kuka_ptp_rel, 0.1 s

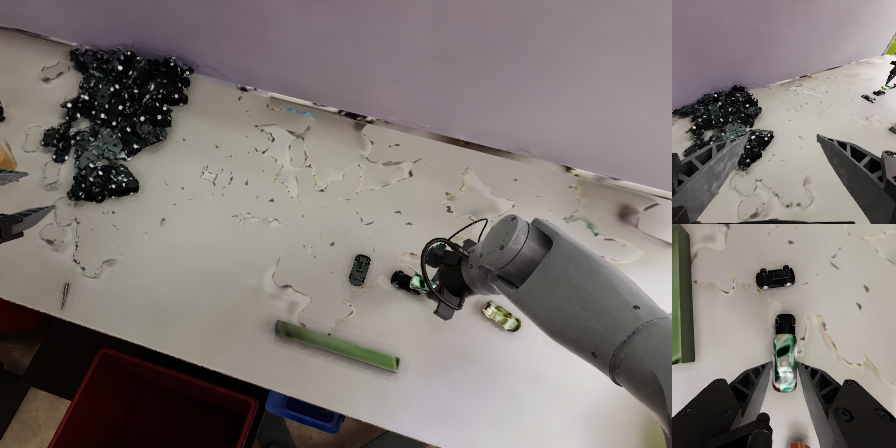R joints -2 -54 -38 -75 56 19 36, 458 -136 42, 6 33 -94, 99 -17 0, 28. L joints 152 -23 -139 -82 -54 4 -50, 360 515 197, 75 -37 -55, -45 -89 -1, 83. Camera 156 -51 848, 41 13 -90, 30 -95 0

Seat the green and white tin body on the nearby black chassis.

R: PTP_REL {A1 -0.61, A2 -1.37, A3 0.42, A4 0.94, A5 0.33, A6 0.25, A7 -0.14}
R: GRIP(18.2)
